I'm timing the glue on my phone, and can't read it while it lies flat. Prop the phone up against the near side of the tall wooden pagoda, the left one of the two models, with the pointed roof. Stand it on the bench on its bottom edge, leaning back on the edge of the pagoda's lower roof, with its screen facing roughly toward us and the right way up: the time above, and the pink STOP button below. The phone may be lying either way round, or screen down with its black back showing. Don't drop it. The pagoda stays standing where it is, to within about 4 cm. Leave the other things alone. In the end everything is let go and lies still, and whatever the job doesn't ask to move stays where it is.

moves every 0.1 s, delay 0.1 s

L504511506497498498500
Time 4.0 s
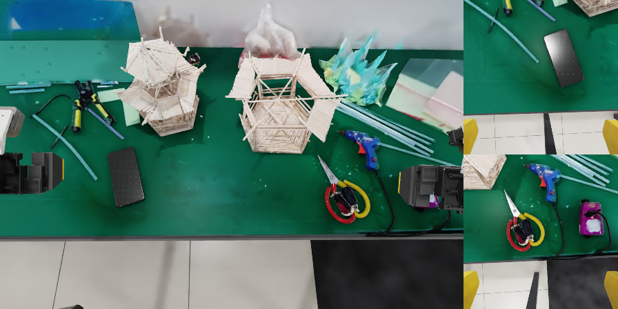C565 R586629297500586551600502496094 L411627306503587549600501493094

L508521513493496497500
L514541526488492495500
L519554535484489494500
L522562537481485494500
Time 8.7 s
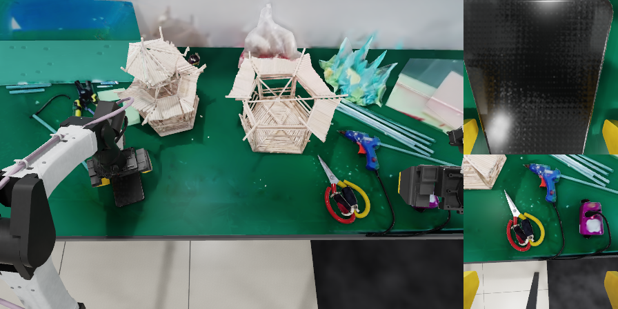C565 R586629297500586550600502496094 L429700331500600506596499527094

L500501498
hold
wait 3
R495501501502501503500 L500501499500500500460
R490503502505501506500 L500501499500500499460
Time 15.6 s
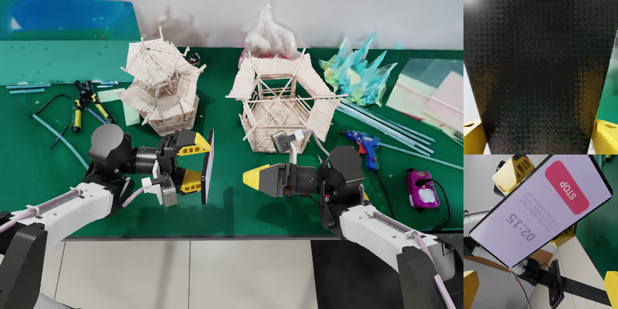C565 R504652308400498506501588548094 L487648313600499491496588452075

R503511510575500497500 L500500501425499503490
R504510509567501497500 L500500501433500503490
R505509508559501498500 L500500501441500503490
R505506507545501498500 L500500501455500502490
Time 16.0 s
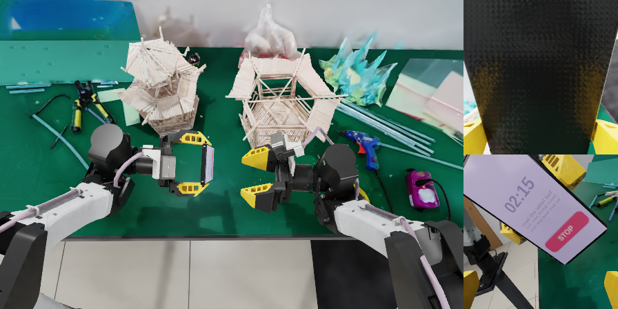C565 R503657311400498503502538592094 L487647313600496493495538408075

R505505507533501498500 L500500501466500501490
R505503505521501499500 L499500501479500501490
R505503504511501499500 L499501501487500501490
R506504503505501499500 L500501502493500500490
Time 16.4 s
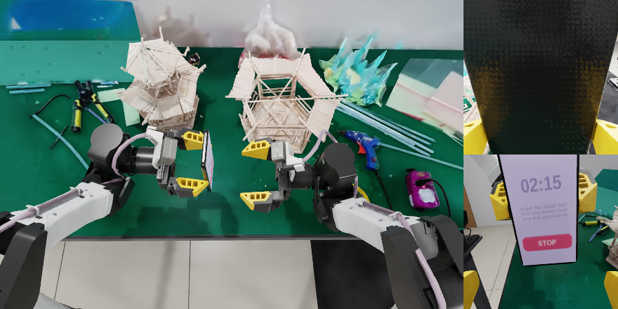C565 R503658313400498503502506600094 L487646314600496494494507400075

R505502503 L500500502497500500490
R505502503 L499500501
R505502503
R504502502
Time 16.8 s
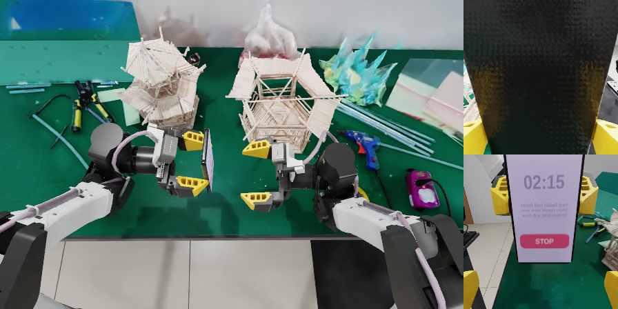C565 R504659313400499503503502600094 L487646314600496494494504400075

R503501501
R501501500
hold
hold
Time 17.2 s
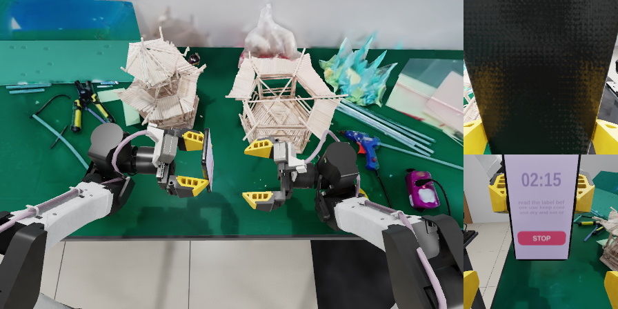C565 R505659314400499503503502600094 L487646314600496494494503400075

hold
R496500499 L505501499
R492500498 L509501497
R486500496 L515501496
R481500495 L520501494
R480500495 L520501495
R482500497 L517501498
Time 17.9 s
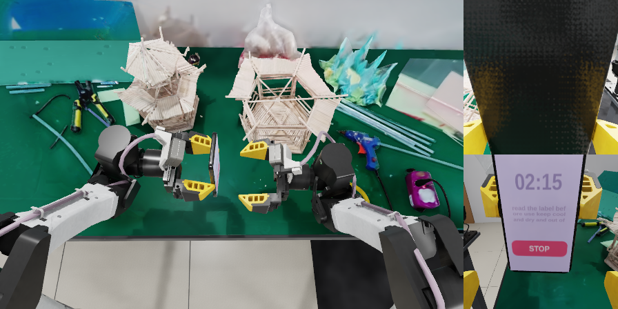C565 R502659312400499502502502600094 L491646311600496492492502400075

R486500499 L513501500500497500490
R488500499 L510501501500497500490
R489500499 L509501501500497500490
R490500499 L509501500
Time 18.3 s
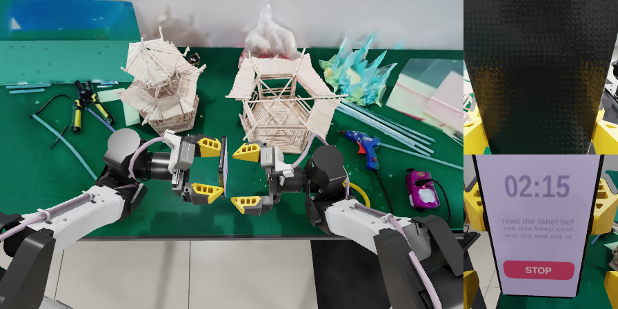C565 R498659311400499502502502600094 L495646310600496492492502400075

R490500499 L508501500
R491500499 L507501500
R492500499 L506501500
R492500499 L506501500
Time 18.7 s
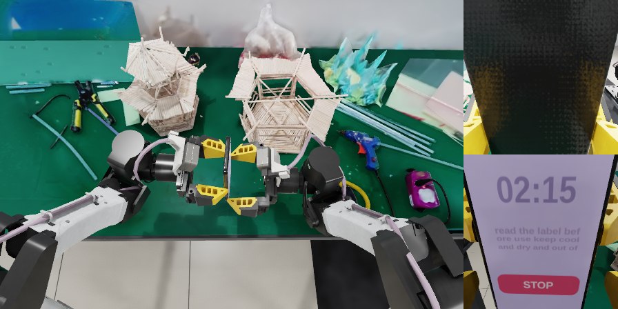C565 R496659311400500502502502600094 L497646309600496493493502400075

R493500499 L505501500
R493500499 L504501501
R494500500 L503501501
R495500500 L502501501
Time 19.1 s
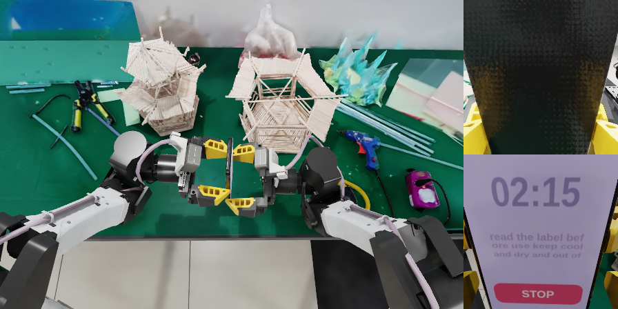C565 R495659310400500502502502600094 L498646309600496493493502400075

R495500500500502501460 L502501501
R495500500500502501460 L502501501
R497501500499502500460 L502501501
R497500500499502500460 L502501500
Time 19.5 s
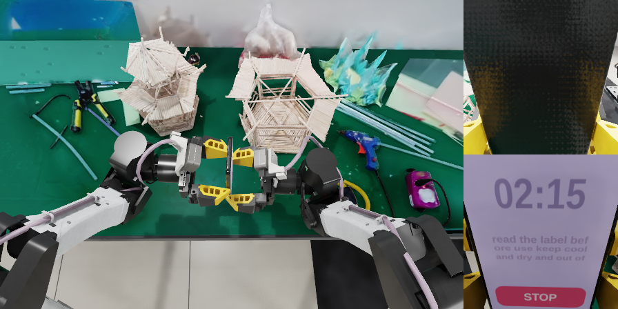C565 R495659310400499502502502600076 L498646309600496494494502400075

R497500500499502500460 L502501500
R497500500 L502501500
R497500500 L502501500
R497500500 L502501500
R497500500 L502501500
R497500500 L502501500
R497500500 L502501500500499500519
R497500500 L502501500500499500519
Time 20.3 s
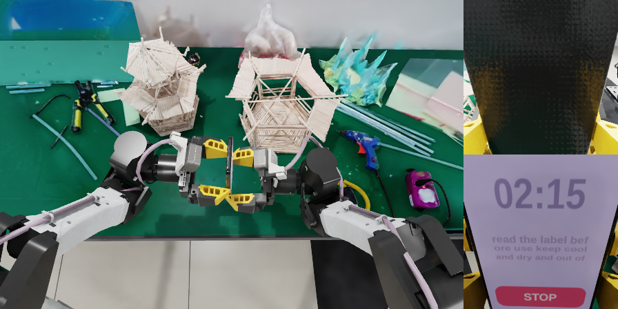C565 R495659310400499502502502600076 L498646309600496494494502400076

R497500500 L502501500500499500516
R502500500
R504500500 L498501501
R504500499
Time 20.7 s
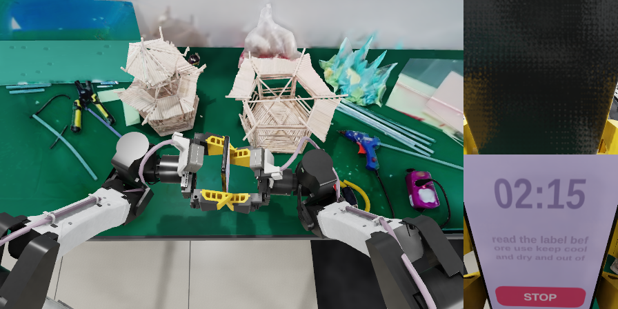C565 R493659311400499505505502600076 L499646309600496495495502400093

R503500498
R502500497
R502500498 L485501500500499500500
R502499498 L472501501499498500500
R502499499 L449498499493486503500
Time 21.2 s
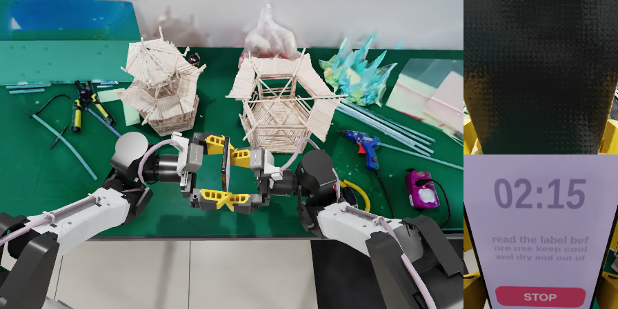C565 R493660310400500505505503600076 L498645310600496496496504400093

L433495494487476506500
L433489492486470508500
L439486497489468509500
R495499501498505500490 L445492500489468511500
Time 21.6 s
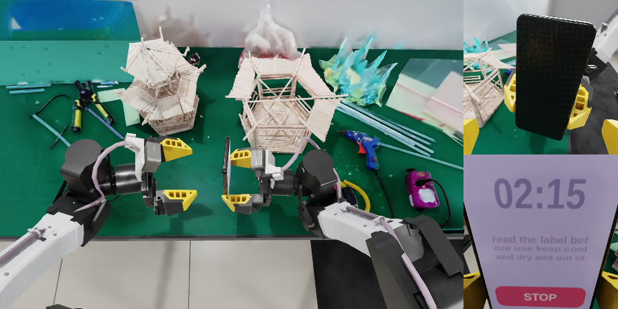C565 R494660310400500504504503600076 L478641308598505520521487403093

R491501503495511499490 L446497503488468512500
R483501507490522497490 L446496504489468514500
R475498510487531495490 L445489507490468516500
R472494514488538494490 L441481507490468518500
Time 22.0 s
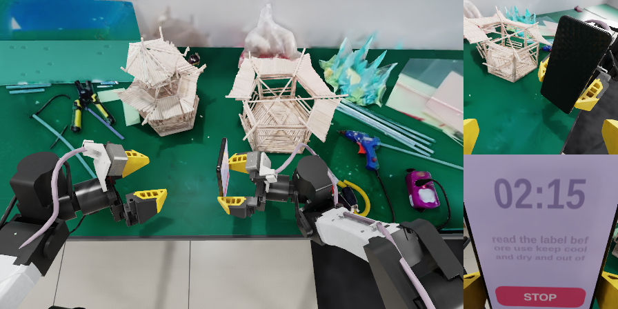C565 R491663309401505514514513598076 L461639306584526548554473420093

R475494520490542493490 L436480507489467520500
R480496525492546492490 L432482506486467523500
R483495527495547491490 L429483504483468525500
R482487531500548492490 L426484505480469527500
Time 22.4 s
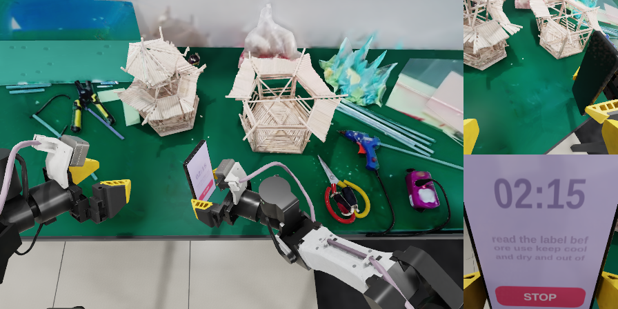C565 R480670309413524543548523585076 L442633305556552564582473450093

R481477535505549493490 L424488505477470528500
R481484540508550493490 L431492505479476526500
R483498541508551491490 L439494504481480523500
R485514551510548490490 L454497502485486518500
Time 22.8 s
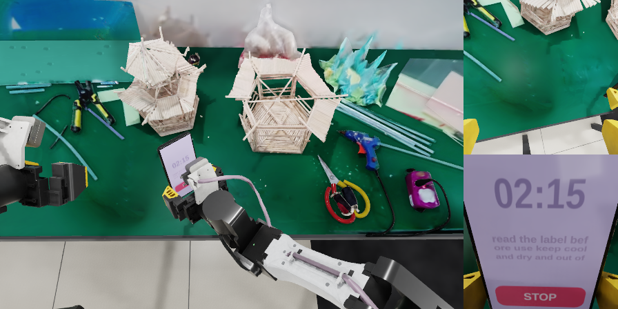C565 R470669316440533573580514559076 L422627306521578559598488482093

R486518559512545491490 L465499502488490513500
R492518562511534494490 L478502501492495508500
R497518557509523497490 L487504502495498505500
R499511547507514499490 L493505501496499503500
